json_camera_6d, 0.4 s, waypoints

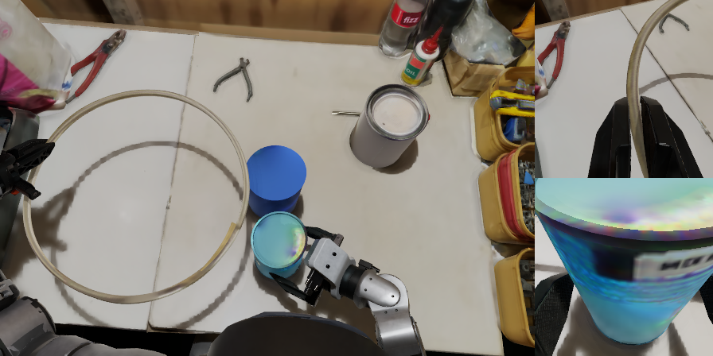R 34 125 653, -80 -29 53, 50 -80 32, 82. L -336 -52 594, 41 -53 74, 88 45 -17, 7. Camera 732, 0 -32 -95
{"right": {"position": [0.034, 0.125, 0.653], "rotation": [-0.327, -0.523, -0.787, 0.502, -0.802, 0.325], "gripper": 0.082}, "left": {"position": [-0.336, -0.052, 0.594], "rotation": [0.246, -0.721, -0.648, 0.876, 0.451, -0.169], "gripper": 0.007}}

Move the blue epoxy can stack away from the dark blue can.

{"right": {"position": [0.030, 0.117, 0.640], "rotation": [-0.302, -0.477, -0.826, 0.486, -0.822, 0.297], "gripper": 0.042}, "left": {"position": [-0.336, -0.052, 0.594], "rotation": [0.246, -0.721, -0.647, 0.876, 0.451, -0.171], "gripper": 0.000}}
